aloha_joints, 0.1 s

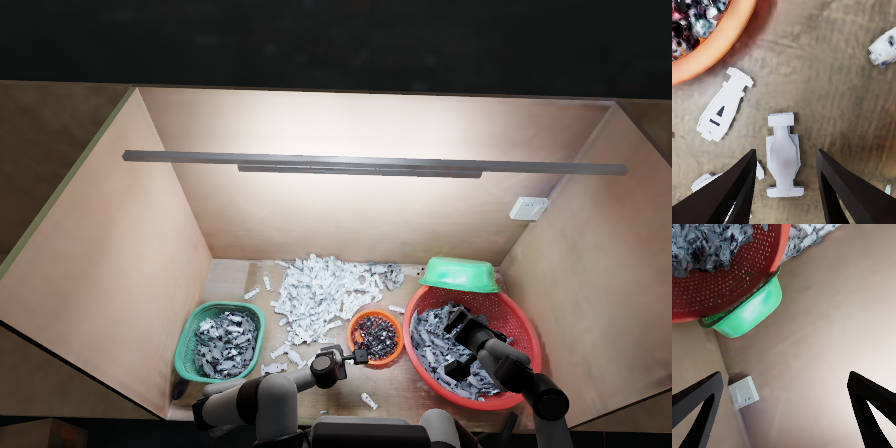R joints 49 67 125 -142 25 -41 -84, 277 -264 418, 77 1 -64, 33 85 41, 89. L joints -14 47 -66 -145 -41 81 -62, 270 38 47, 3 -21 -98, -99 -14 0, 42. Camera -91 66 1234, 63 -1 -77, 1 -100 2
[-0.252, 0.828, -1.144, -2.527, -0.713, 1.410, -1.089, 0.47, 0.850, 1.169, 2.189, -2.485, 0.437, -0.720, -1.466, 0.99]

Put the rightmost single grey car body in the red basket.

[-0.242, 0.834, -1.135, -2.520, -0.716, 1.400, -1.080, 0.48, 0.850, 1.169, 2.189, -2.485, 0.437, -0.720, -1.466, 0.99]
